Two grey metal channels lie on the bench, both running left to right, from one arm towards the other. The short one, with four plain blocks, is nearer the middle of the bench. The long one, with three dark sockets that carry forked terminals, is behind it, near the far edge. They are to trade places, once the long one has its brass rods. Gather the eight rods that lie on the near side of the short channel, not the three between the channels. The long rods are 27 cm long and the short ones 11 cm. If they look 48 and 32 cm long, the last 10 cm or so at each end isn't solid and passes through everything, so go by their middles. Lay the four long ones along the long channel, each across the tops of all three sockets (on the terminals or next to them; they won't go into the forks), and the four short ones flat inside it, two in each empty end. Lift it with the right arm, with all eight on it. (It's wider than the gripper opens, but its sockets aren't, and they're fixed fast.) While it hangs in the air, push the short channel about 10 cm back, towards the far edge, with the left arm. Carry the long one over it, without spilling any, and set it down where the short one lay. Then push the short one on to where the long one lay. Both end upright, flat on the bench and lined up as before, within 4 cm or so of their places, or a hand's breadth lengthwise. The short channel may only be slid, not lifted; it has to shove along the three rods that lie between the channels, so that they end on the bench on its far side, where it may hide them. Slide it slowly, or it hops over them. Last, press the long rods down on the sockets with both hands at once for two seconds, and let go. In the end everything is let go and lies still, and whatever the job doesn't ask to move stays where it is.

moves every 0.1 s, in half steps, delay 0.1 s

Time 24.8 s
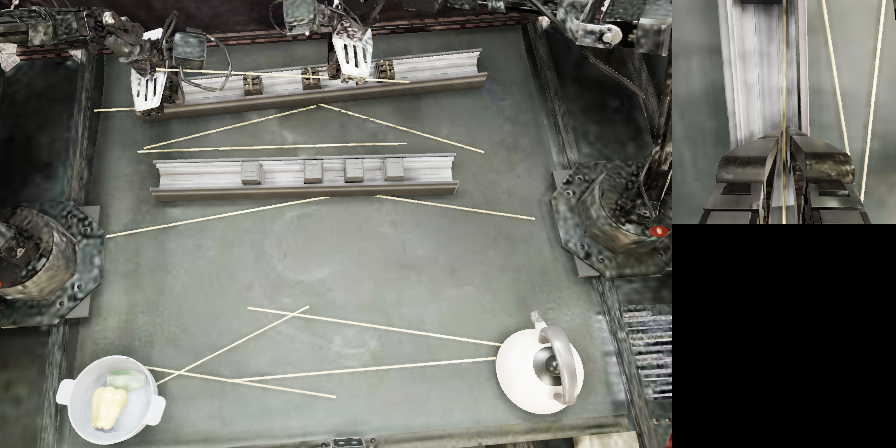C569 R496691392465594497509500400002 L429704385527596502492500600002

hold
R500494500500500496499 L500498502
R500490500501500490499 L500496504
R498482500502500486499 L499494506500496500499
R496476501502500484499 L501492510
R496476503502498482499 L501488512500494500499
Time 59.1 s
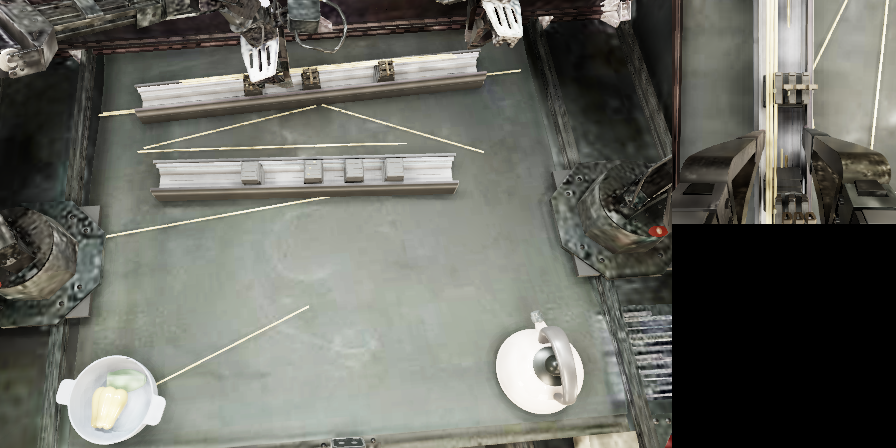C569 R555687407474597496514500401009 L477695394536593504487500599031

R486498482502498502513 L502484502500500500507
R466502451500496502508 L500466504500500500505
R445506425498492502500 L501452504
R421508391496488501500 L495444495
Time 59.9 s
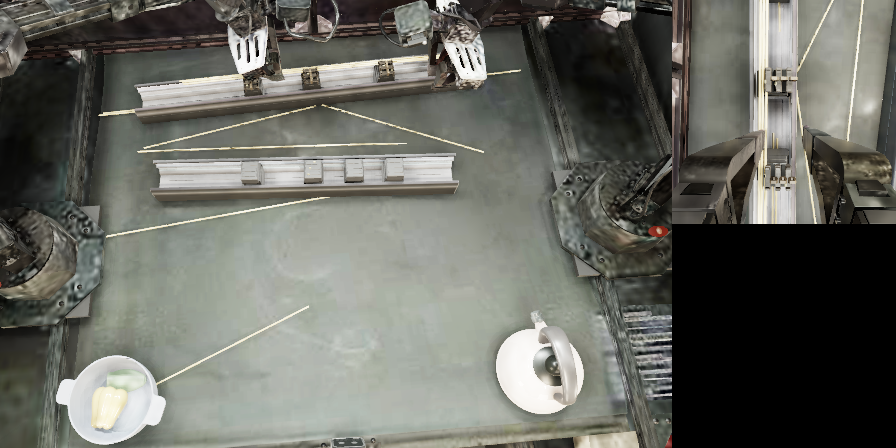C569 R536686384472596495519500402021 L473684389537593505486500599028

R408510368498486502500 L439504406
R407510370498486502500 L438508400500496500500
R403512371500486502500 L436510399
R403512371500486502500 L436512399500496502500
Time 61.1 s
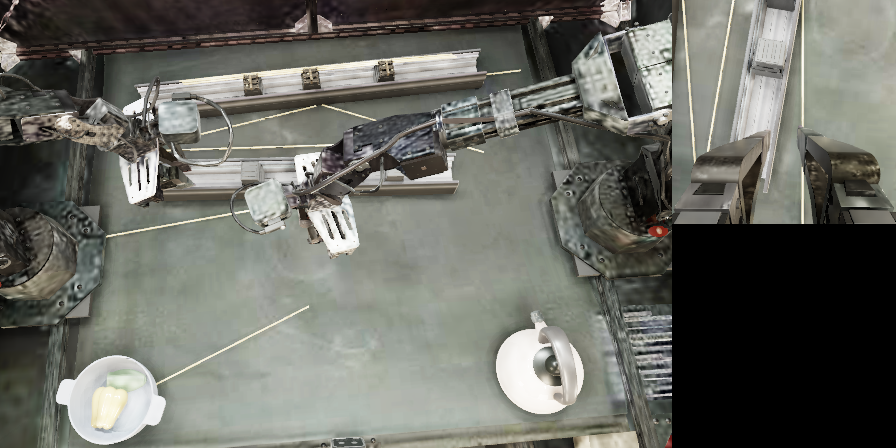C569 R486692318468594487537499407021 L442683337540591508480500598022

R405524369500488504500 L470570462499500508500
R407526370501488504500 L482590482499500508500
R409526368501486504500 L487600492499500508500
R425540390500488504500 L490594499497500508500
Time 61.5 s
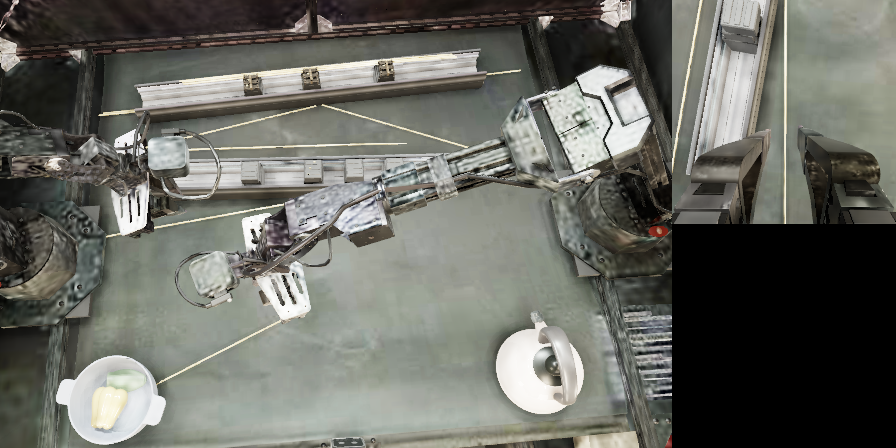C569 R469697297468593484543500410021 L438692331540591509480500598022

R442554412500490502500 L490580499497500508500
R468556450 L490564499497500508500
R485552474 L490552499497498508500
R494536487 L488542501497500508500
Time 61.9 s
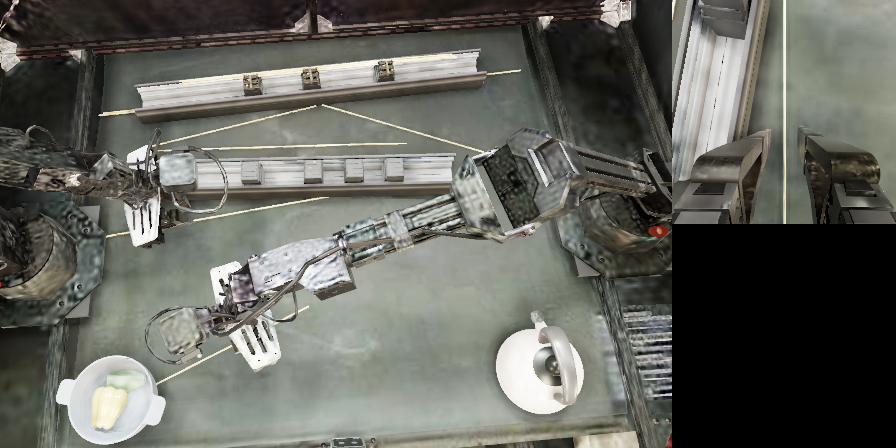C569 R460707284469593483547500412021 L439702331541591509480500598022

R496524487 L488534499497500510500
R497514490 L486530498497498510500
R499508492 L486528498497498510500
R503510492 L486524498497500508500
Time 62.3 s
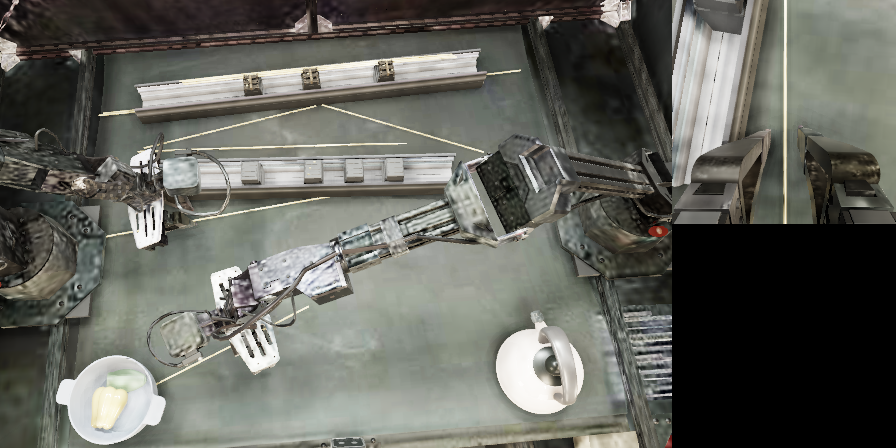C569 R459710284467593483546500411021 L439705331541591509480499598022

R501508492 L486522498497500508500
R503510492 L486522496497500510500
R505508493 L486520498497500510500
R505508493 L488520499497500510500
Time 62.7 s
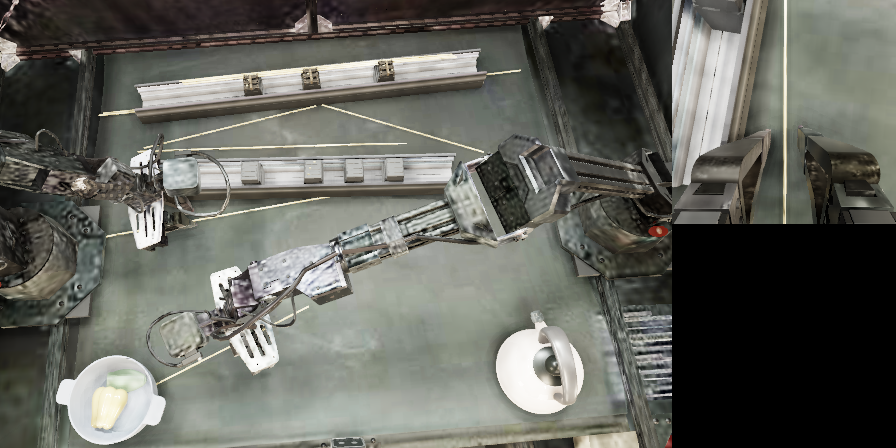C569 R458710284467593483546500411021 L439705331541591509480500598022

R505510493 L490514499497500506500
R505508493 L494508499
R505508493 L498504502
R505508493 L498504502
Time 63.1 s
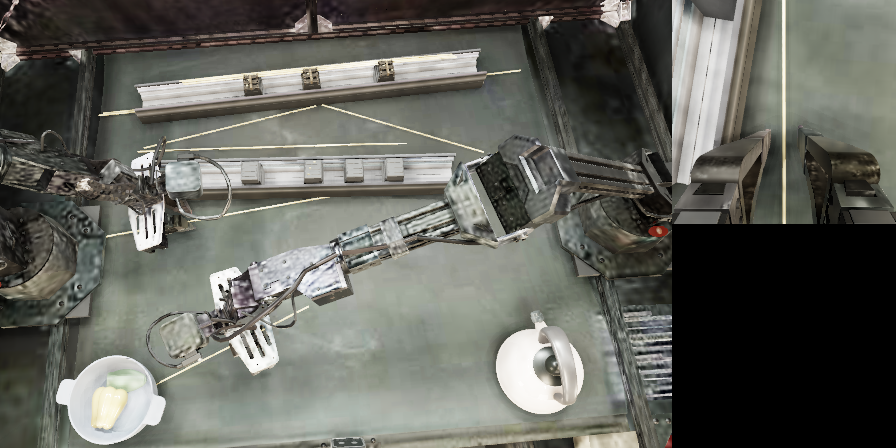C569 R458710284466593483547501412021 L438707331538592507481500598022

R506510497
R505506495
R505506495
R507506495
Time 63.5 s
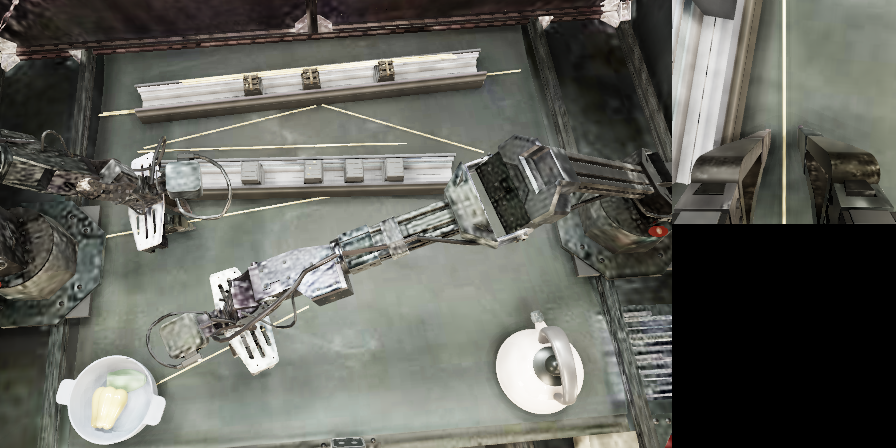C569 R458710284466593483547501412021 L438707331538592507480500598022

R507506495
R507506495
R504506497
R505506495
R505506495
R507508495
R507506495
R504504497500498500495 L498502500500500502494
R502500498500498500495 L500502500502500502494
R502504498500500498480 L500502500500500500480
R502500500500500498483 L502502500502502500483
R504504502500500498494 L498502500500502502494
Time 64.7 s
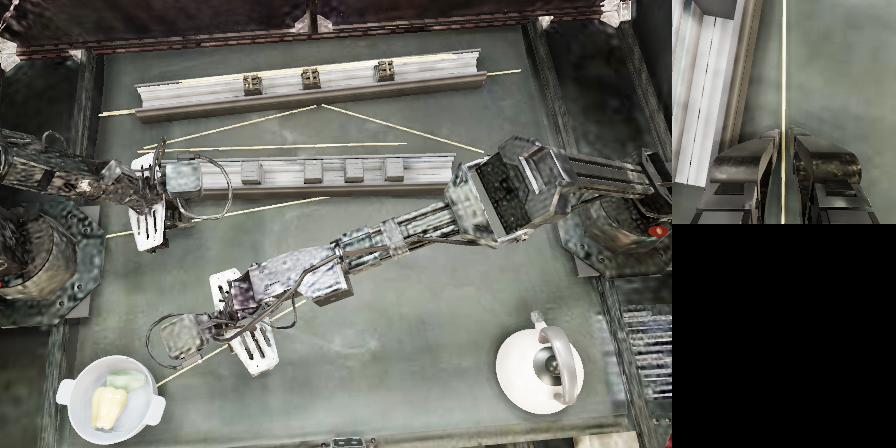C569 R458710283466592482547501412004 L438707331538592507480500598004

R504502502
R501504504
R503504504
R506492503 L500496500
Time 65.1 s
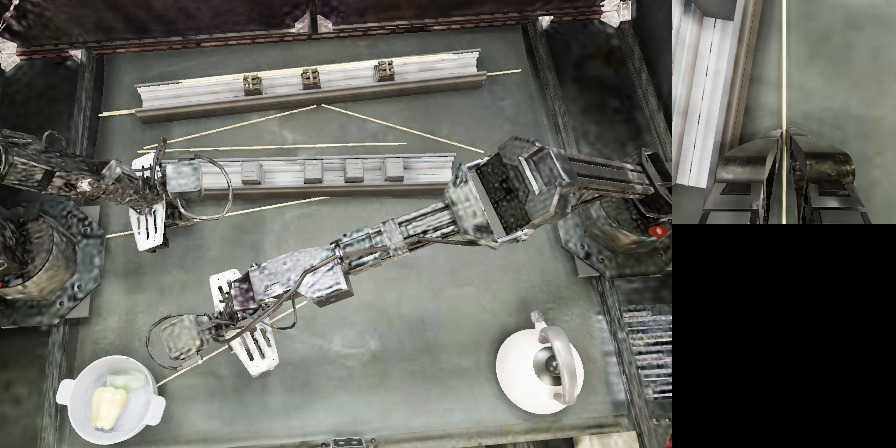C569 R458710283466592482547501412001 L438707331538592508480500598002

R504478500 L500488500
R511448509 L498472500
R516420516 L504454500
R536406549500504502499 L510428503
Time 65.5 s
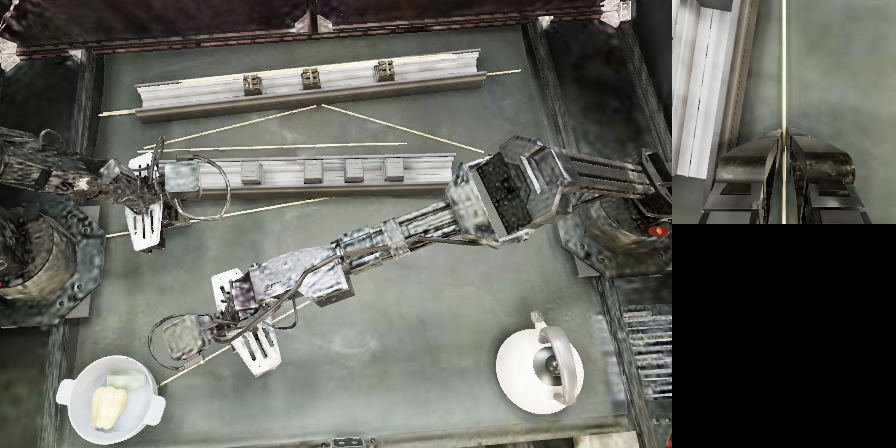C569 R460710284469593483547500412001 L436706330535593506481501598002

R550400581499506506499 L511410505503500494499
R562410616499510508499 L513406510503500494499
R569424640497514508499 L515406512503500494499
R577436646497516508499 L521424525
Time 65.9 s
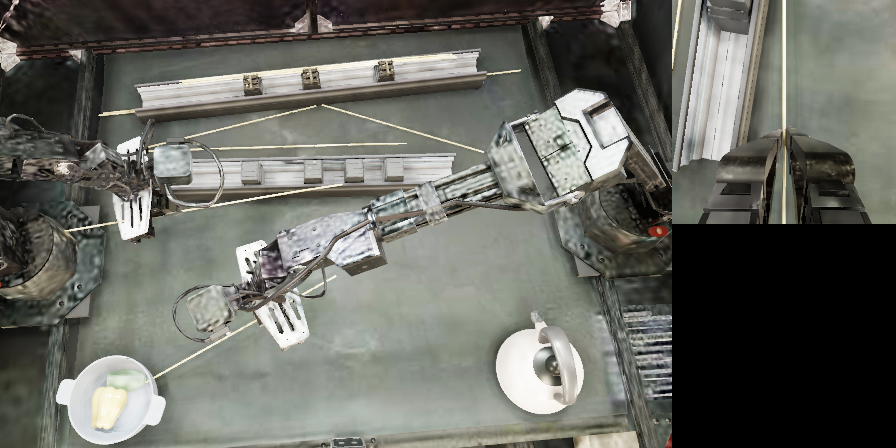C569 R472700294470594484546500411001 L436694331535593506481501598002

R581440643499516506499 L528436536
R582444637499514506499 L541456557503502494499
R584450637499514506499 L550470571
R586458638500514504499 L560478586
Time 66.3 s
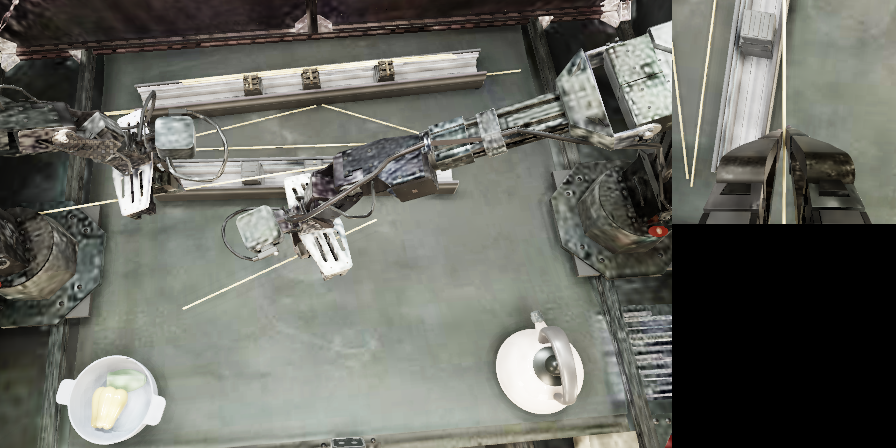C569 R486693317468594486540500408001 L440686337535593506482500598002

R588464640500516504499 L565480593501502494499
R590472640500516504499 L569480597501502494499
R590482636500514504499 L568480599503502494499
R592488638500516502499 L566480599503502494499
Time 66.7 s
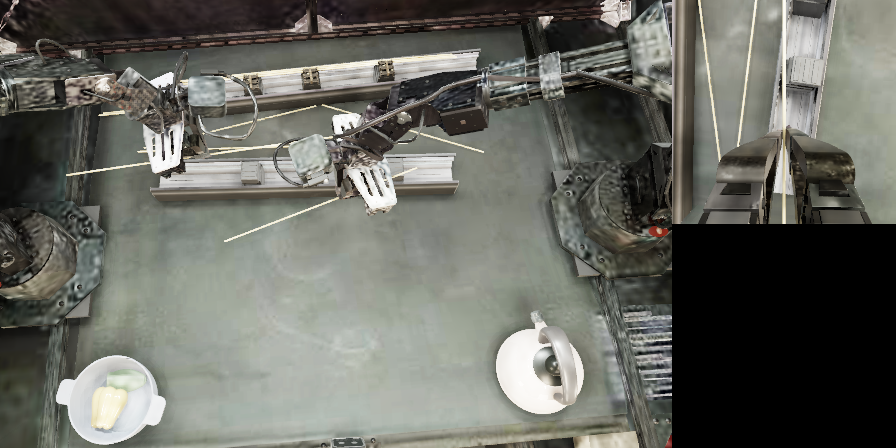C569 R502689339467593488535501406001 L449685353535593505483501599002

R592492636500516502499 L566478599503502494499
R592492634498516502499 L566478599501502494499
R596494635498516500499 L568474599503502492499
R596496635498516500499 L566474599503502492499
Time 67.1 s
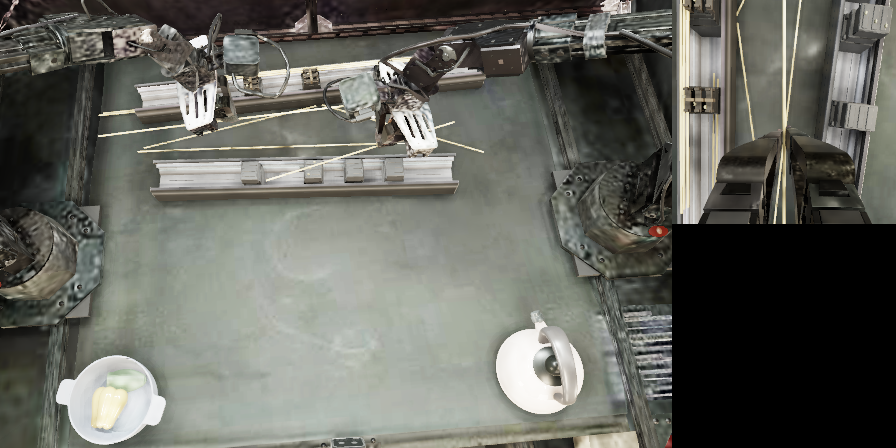C569 R517689361465593490529501404001 L459685369535593504485501599002

R596496633500516502499 L566472599503502494499
R597496631500516502499 L565472597505502495499
R597498629500516500499 L563470594505502493499
R597496629498516500499 L554470581505502493499
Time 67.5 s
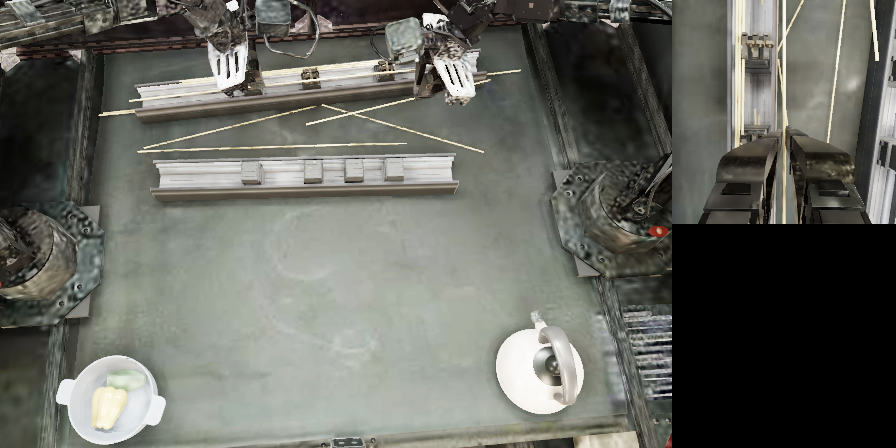C569 R533689383465593493523501403001 L468685385535593503486502599002

R593498626498514500499 L548468570505502495499
R575512610498512502499 L540470553505502493499
R561526590500512502499 L534476538505502493499
R538544555500508502499 L525484525507502493499
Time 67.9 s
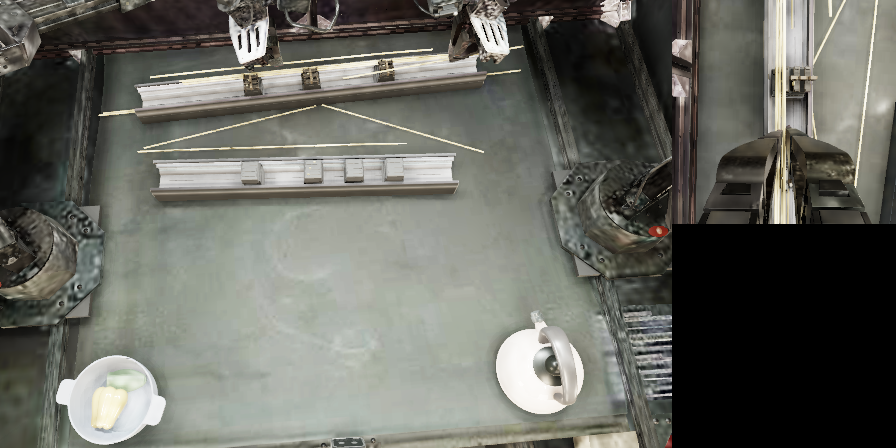C569 R548690402465593495517501401001 L474686396536593502487502599002

R518552534 L518488516507502493499
R508554517 L515488510507500493499
R509552509 L515484506505500493499
R509546505 L511482505505500495499
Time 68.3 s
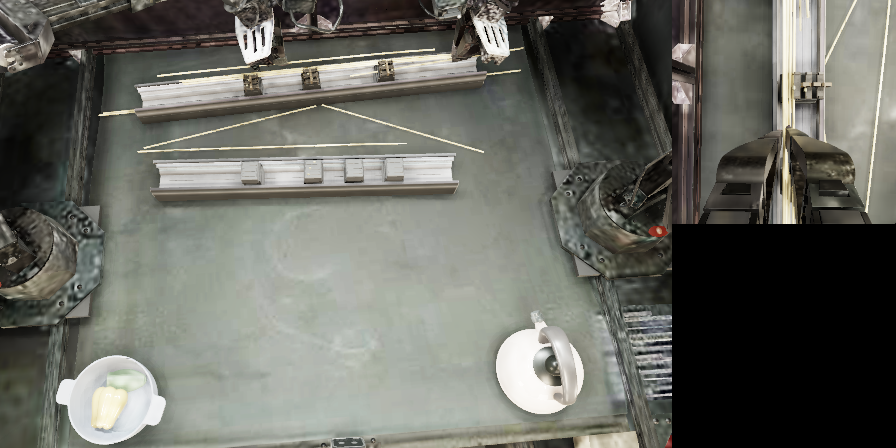C569 R550699407464593496516502401001 L476689398536593503487502599002

R509538505 L508478501503500494499
R511524505 L508474501505500495499
R509512505 L510470503505500495499
R510504503 L510470501505502495499
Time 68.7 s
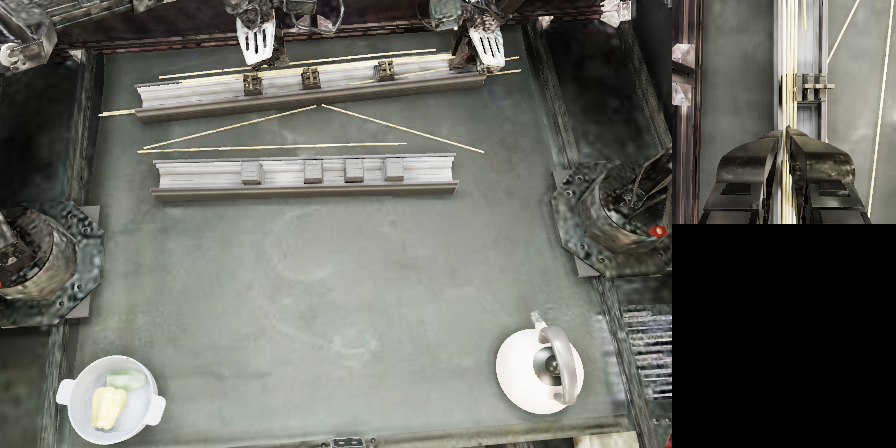C569 R550704408464593496515502401001 L476690398536593503487502599002

R510504503 L508472501505500495499
R510502503 L510472501505500495499
R510502503 L508472503505500495499
R507500505 L506478501
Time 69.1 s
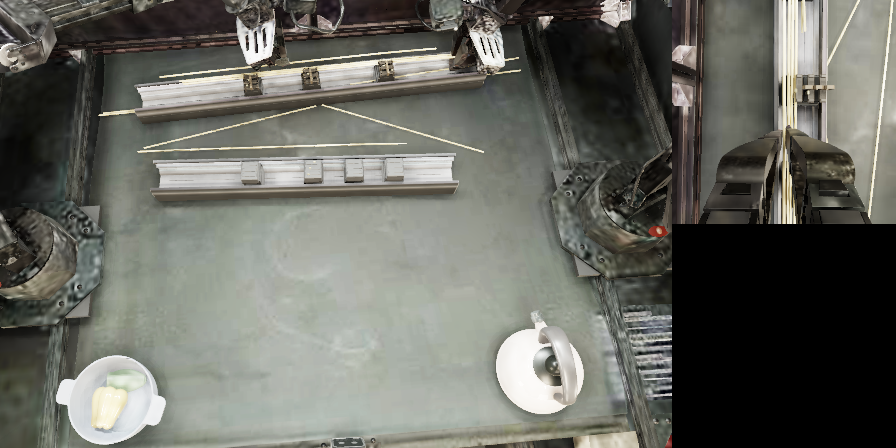C569 R551704408463593496515502401001 L476690398537593504487501599002

R506502503 L504484502
L502492500
L502492500
hold
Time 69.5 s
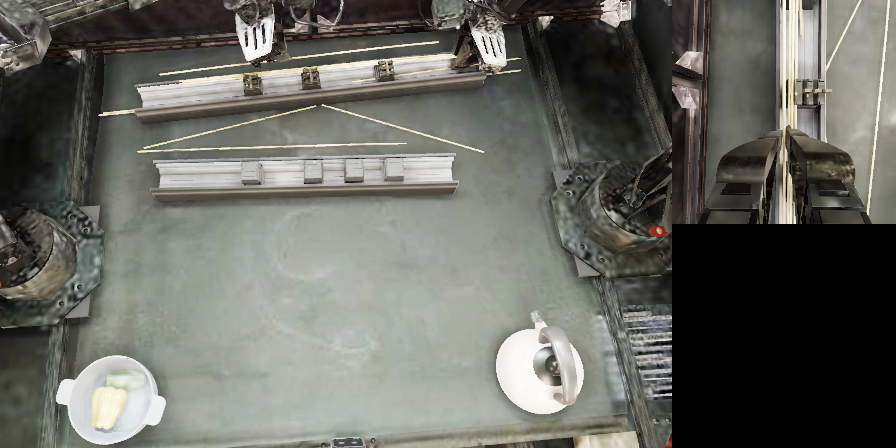C569 R551705408463593496514501401001 L477687399538592505487500599002

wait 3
L508508499498502502499
L516510498
L524516501498500504499
L527526497497500506499
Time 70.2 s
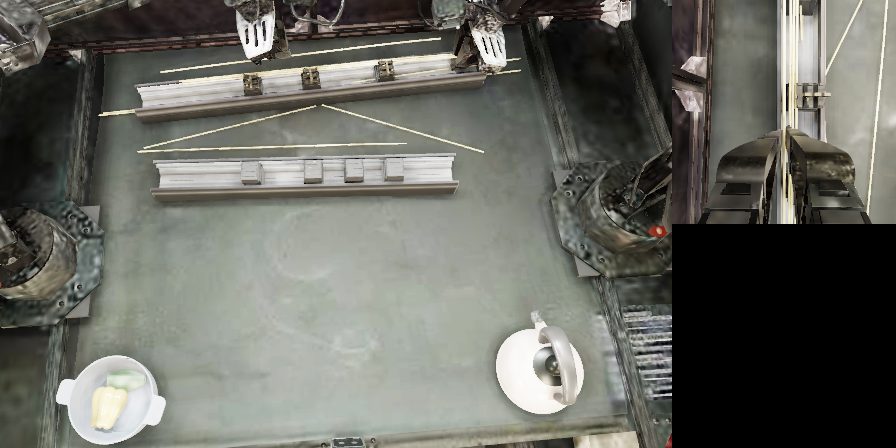C569 R552705408463593496514501401001 L478686399539592505487500599002

L521530496497502506499
L512534498
L504530502
L502526502
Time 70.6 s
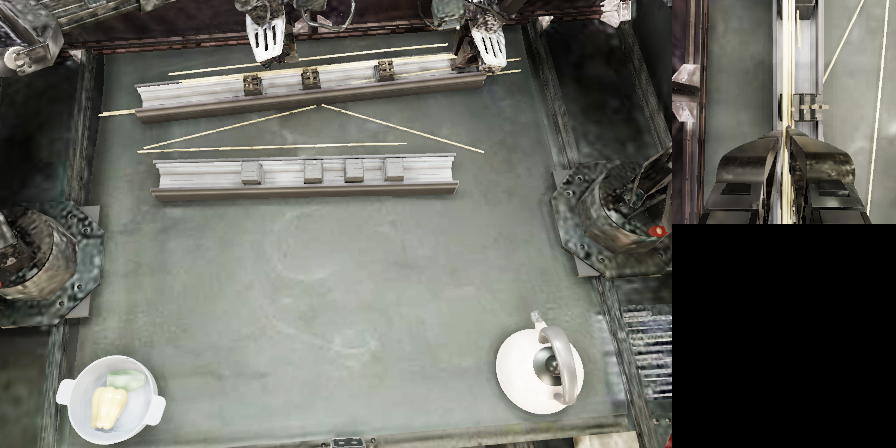C569 R552705408463593496514501401001 L480688399538593505488500599002

L502524500
L502522500
L502522500
L502520500
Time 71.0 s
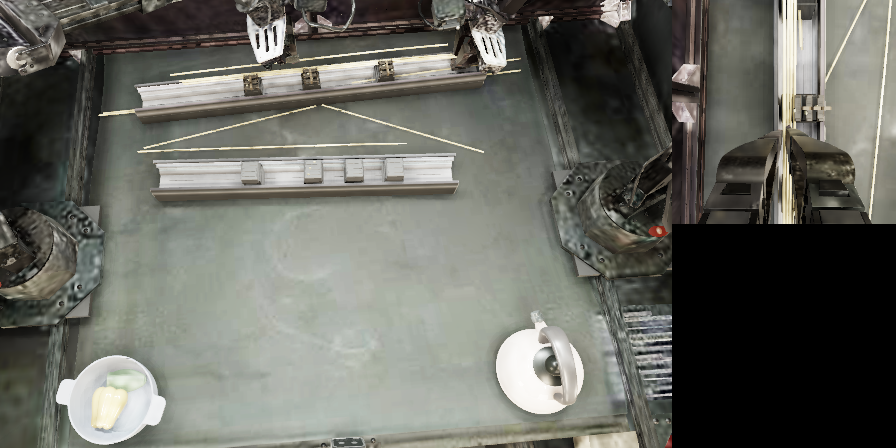C569 R552705408463593496514501401001 L481689399537593505487500599002

L502514500
L502506500
hold
hold
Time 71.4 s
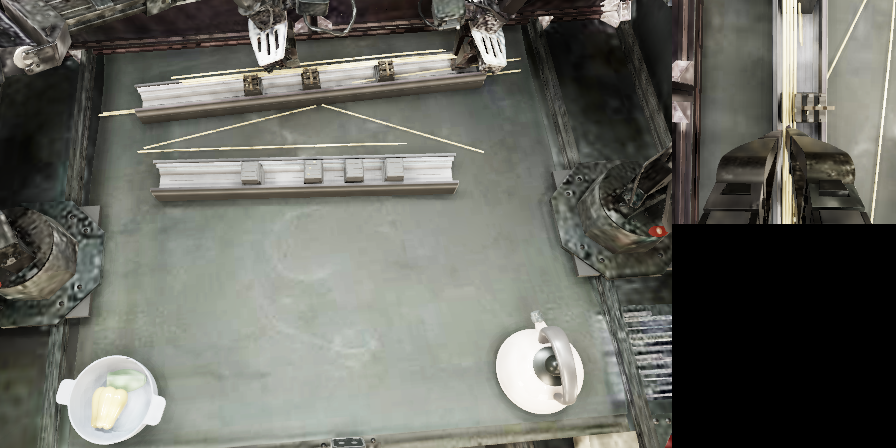C569 R552705408463593496514501401001 L481691399537593504488501599002

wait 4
R500498500500500500514 L500500500500500500514
R500498500500500500508 L500500500500500500509
R500500500500500500505 L500500500500500500505
hold
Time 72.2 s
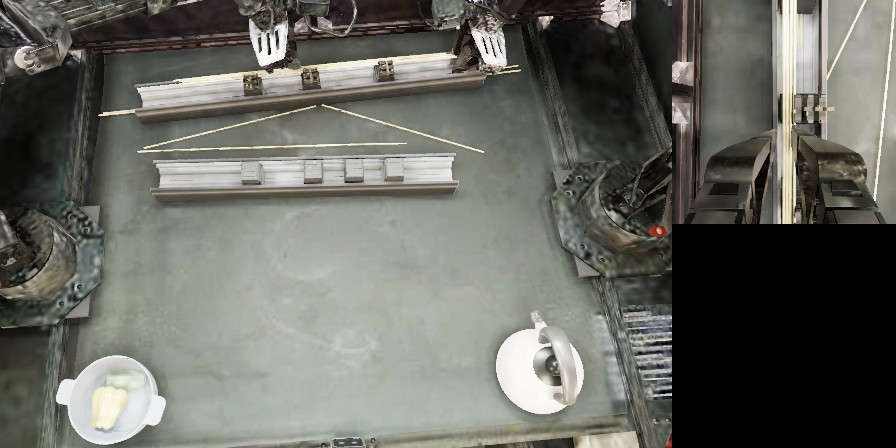C569 R552705408463593496514501401009 L481691399537593504488501599011

hold
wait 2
R498486502 L500490502
R498476500 L500480500
R498444500 L501466488502506502500
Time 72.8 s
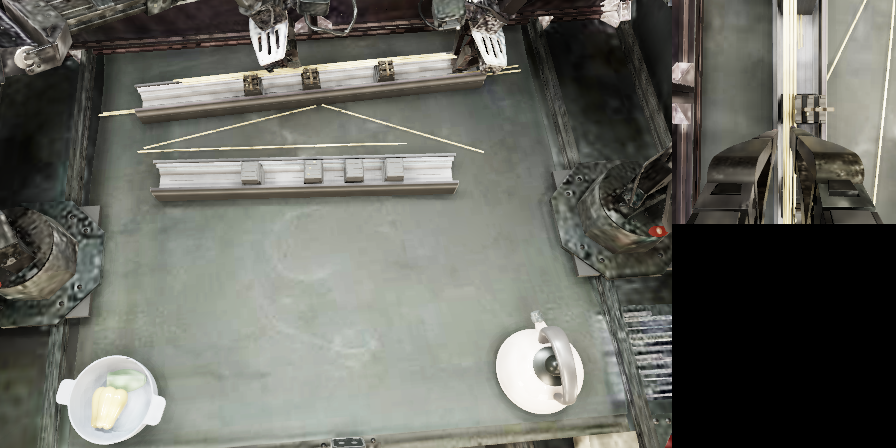C569 R552705408464593495514500401009 L481691399536593504488501599009

R498416504 L502454480505512507500
R489410505504494500500 L507456459513528512540
R480418502506488499500 L511462441518540516540
R454444496509472495540 L515474425522552521531
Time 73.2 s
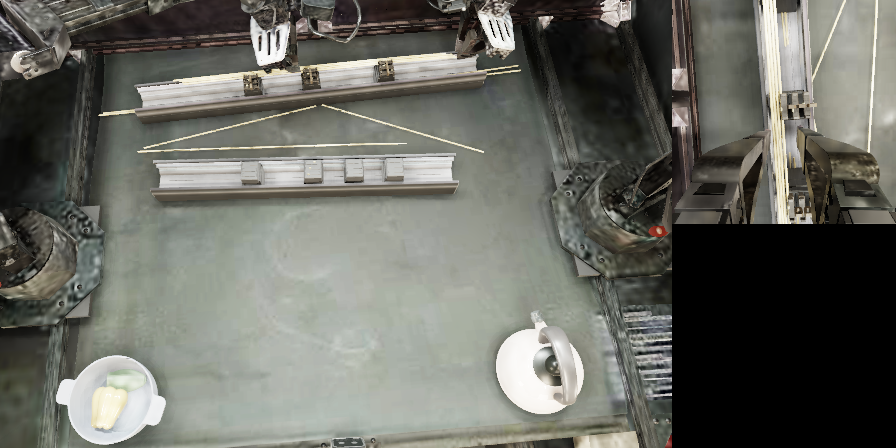C569 R552693408464593495515500401009 L481687394531595503498497600032

R431464487513456494540 L514482417523556525512
R410480481515442490532 L511488415525558527500
R402494480518438488512 L507492412525558527500
R400498482518436488500 L505492412523558527500
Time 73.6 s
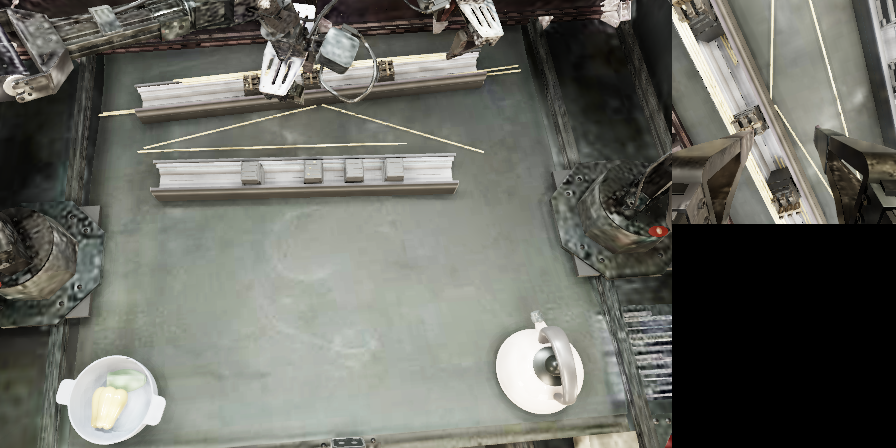C569 R541688406470595493540506409051 L486686380519598508533486593052

R400500480518436488500 L504492416523556527500
R400498480518436488500 L504492418523558527500
R400500480518436486500 L504492418525558527500
R400496480518436488500 L504492418525558527500
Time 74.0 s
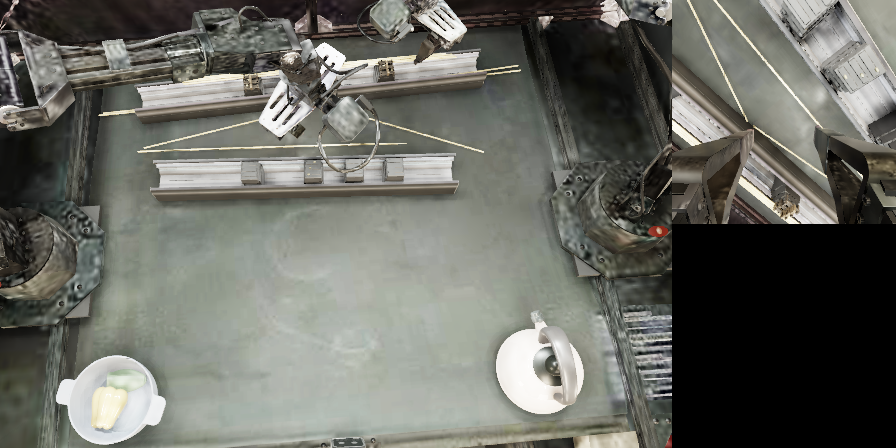C569 R524688403481598493572509431052 L489686365507598517566483573052

R400498480518436488500 L504492420525556527500
R400496482518436488500 L504492420525556529500
R400494480518436488500 L504494420525556529500
R400494478518436488500 L503498424525556529500
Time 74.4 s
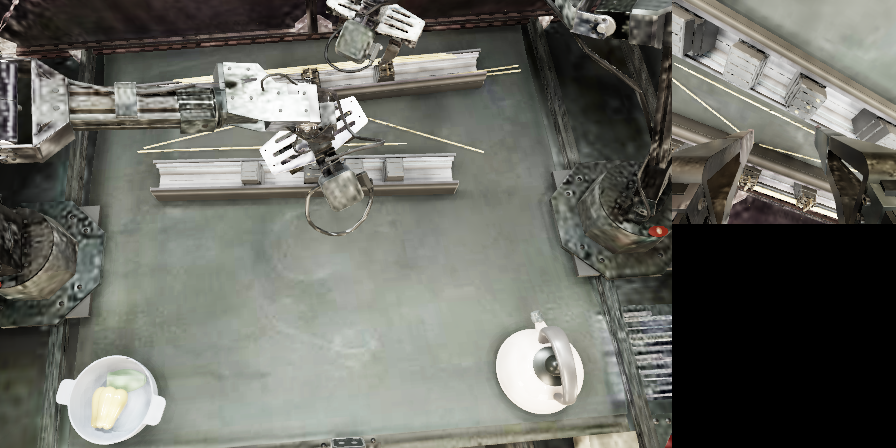C569 R506689401491599497593508465052 L491686350500595530589486543052

R400494478518436488500 L505504426525556529500
R412492479515444490500 L501516440521546527500
R424492481515452492500 L500528450517538524500
R445488487511468495500 L495534475512522516500
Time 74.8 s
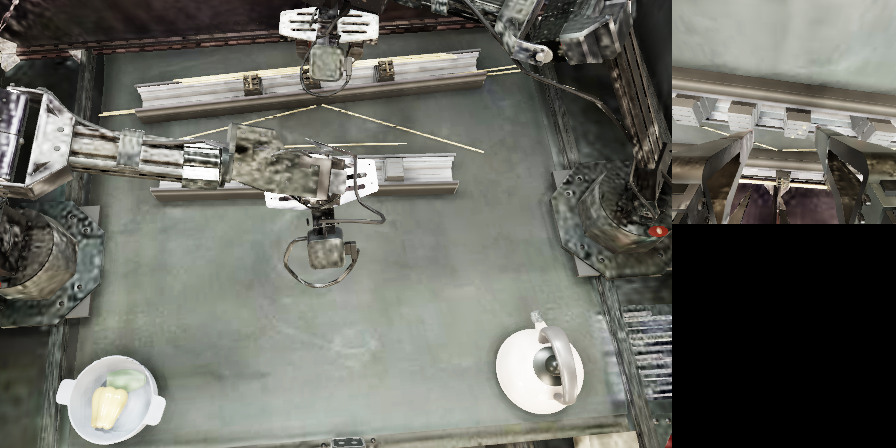C569 R490690397498600503600502501052 L493686336499591542599496512052

R461488491508478499500 L491538493507512511500
R476486495504488500500 L487528504505504509500
R486486496504494502500 L487518506503500506500
R491486495 L487514508501500506500
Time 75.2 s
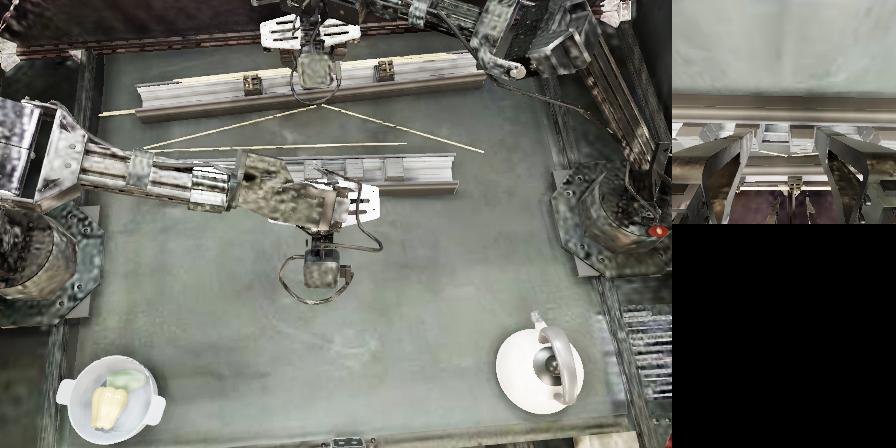C569 R485690396500600506599499513052 L494689333499589546600499504052

R492486497 L487510506
R493486495 L485512508
R493488493 L487510506
R493488495 L489508505
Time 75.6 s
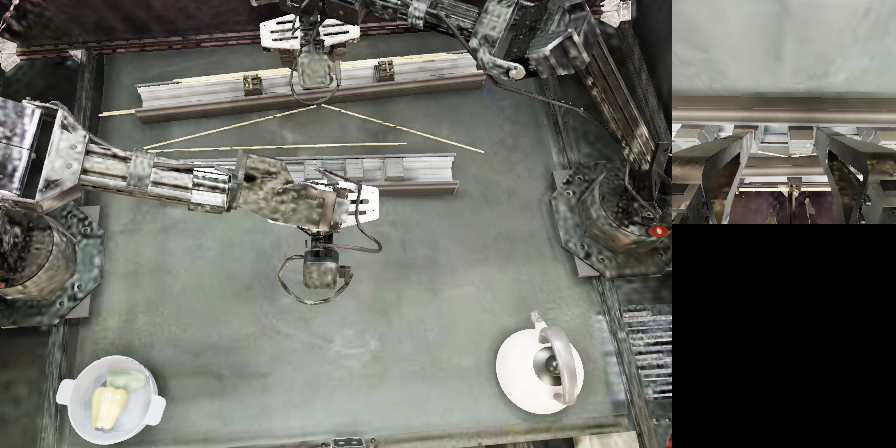C569 R485690396500600506599499513052 L494690333498589546600500504052

R493488495 L493506505
R494488497 L495504505
R498490500 L497500506
R500492502 L497500506
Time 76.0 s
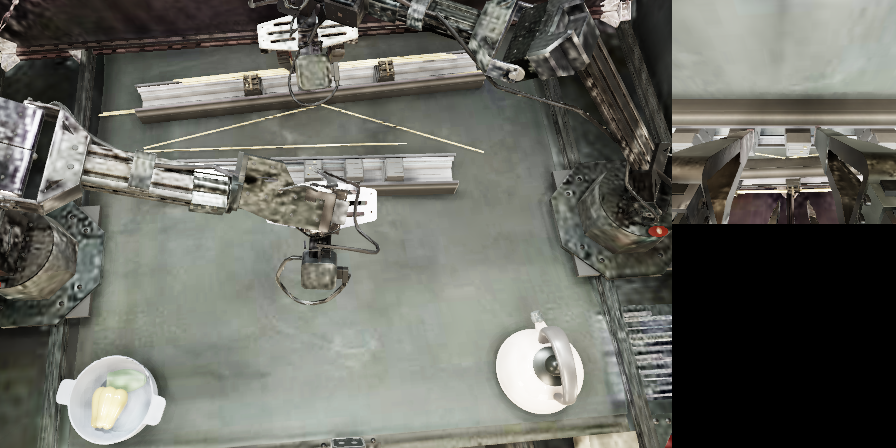C569 R484689395500600506599500514052 L493691333497589546600501503052

R502494502
R502494500
R500494500
R502498500
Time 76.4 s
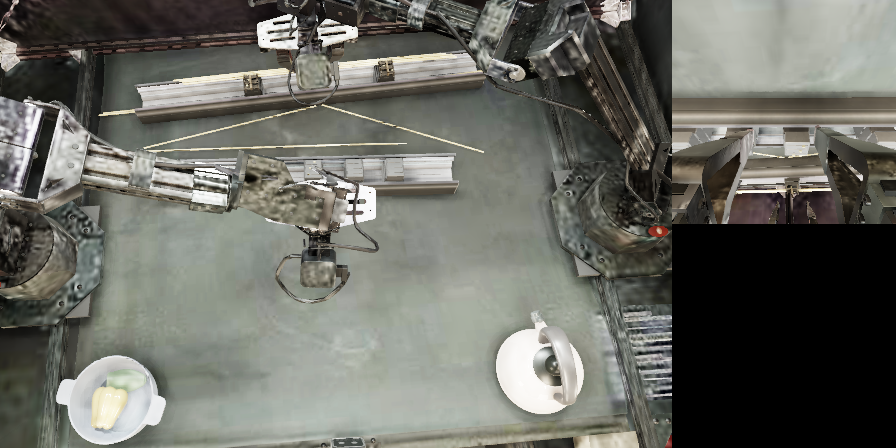C569 R483689395499600507599500514052 L492691334497589546600502504052

hold
hold
R502514502
R502526500
R502546500
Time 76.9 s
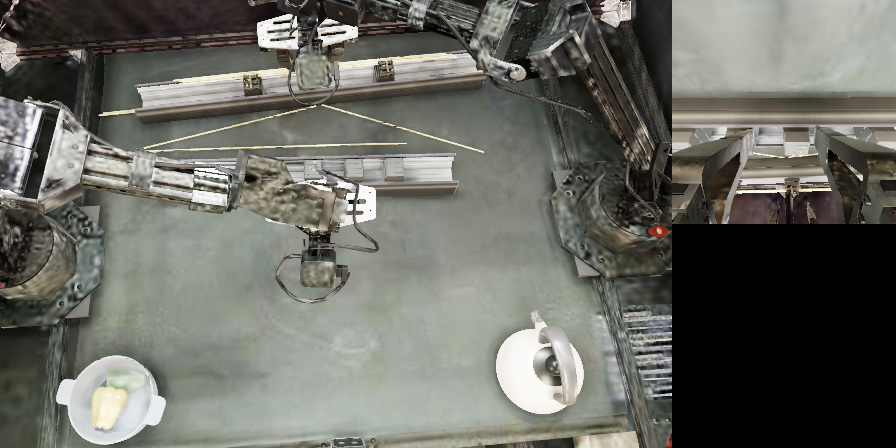C569 R483689395499600507599500514052 L492691334497589546600502504052

R502560500
R502558500
R502552500
R504548499
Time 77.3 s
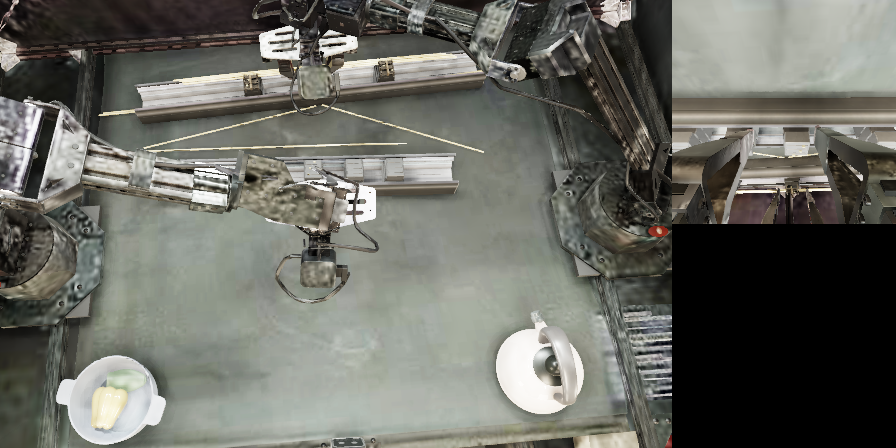C569 R483695395497600508599502515053 L492691334497589546600502504052

R506550501
R506542499
R506536499497500496500
R506530499497500496500
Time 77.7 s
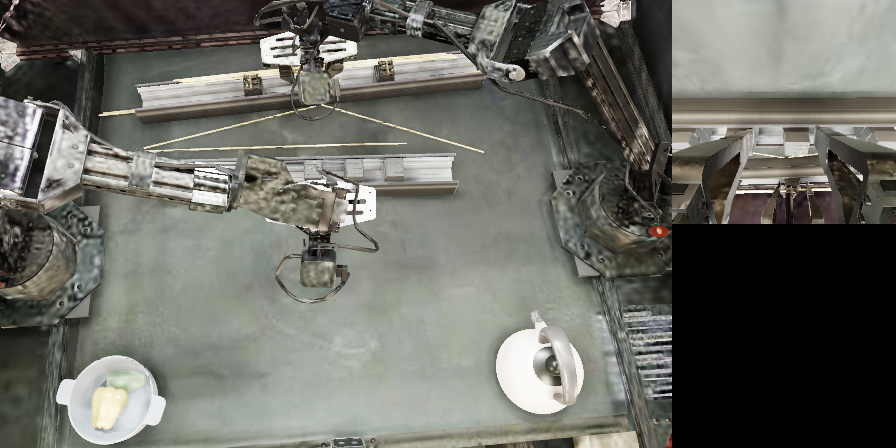C569 R483698395496600508599502515052 L492691334497589546600502504052

R506528497497502494500
R508530497497502494500
R506526499
R504520500499502496460
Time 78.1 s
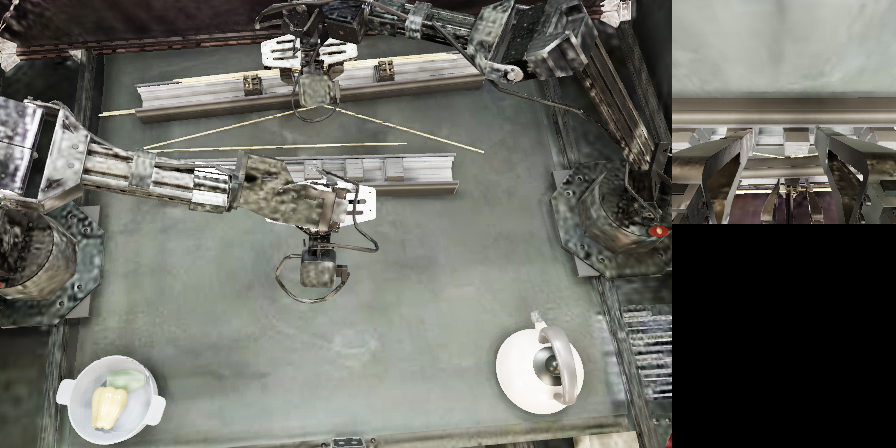C569 R483700395497600507599501515052 L492691334497589546600502504052

R504514500498502498460
R502506500500500500460
R502506500500500500463
R502504502500500500463
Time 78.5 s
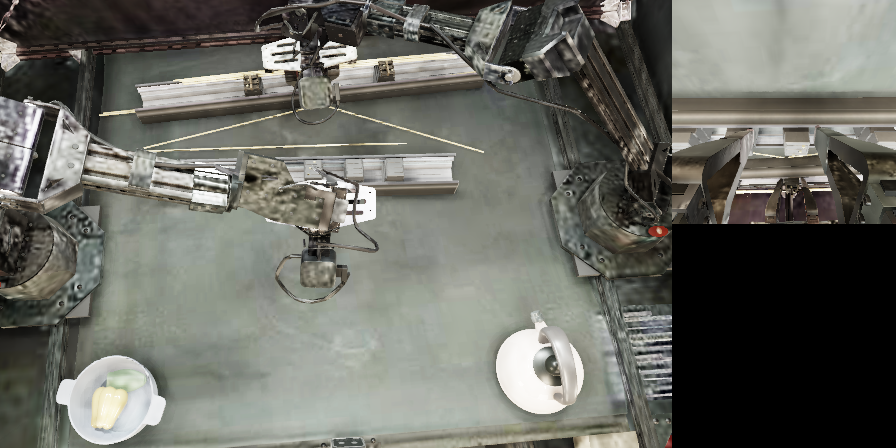C569 R483701395498600507599501515038 L492691334497589546600502504052

R500502500500500500463
R502498502 L500508500
R502492500 L502514500
R502478498 L500536502
R502462500 L500556504
R500440500 L499572506
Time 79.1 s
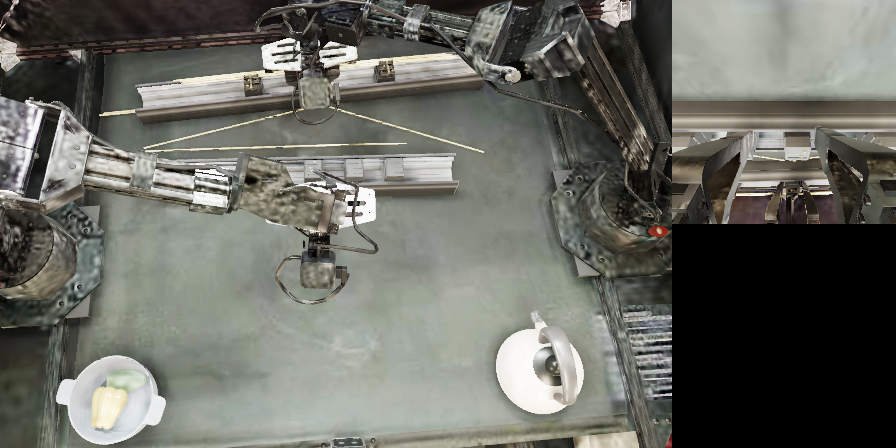C569 R484701395499600506599500515038 L493694334498589546600501503052

R498422504 L499574512
R493408505 L498556518
R493400507503500506490 L497534524
R493404505505500507490 L496520518
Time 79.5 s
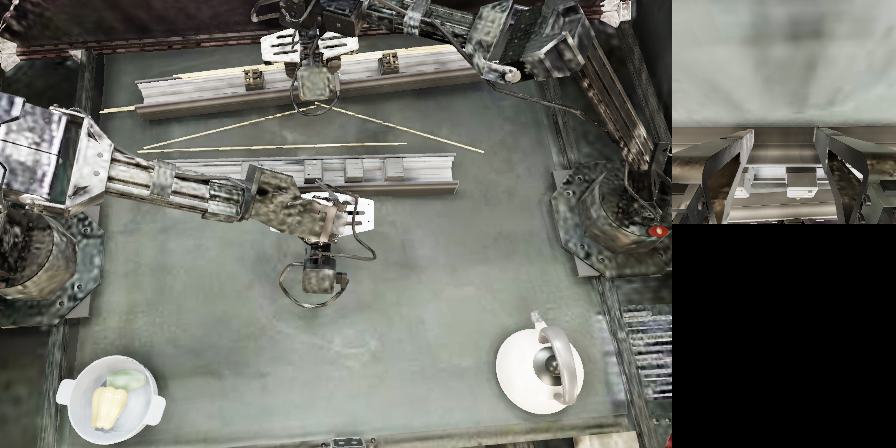C569 R485694394502600505599497514038 L493703335498589546600501503052

R493408505505500509490 L497514512
R493422505505498509490 L495512505
R495434507505498509490 L498510504
R493446507505498509490 L496510503
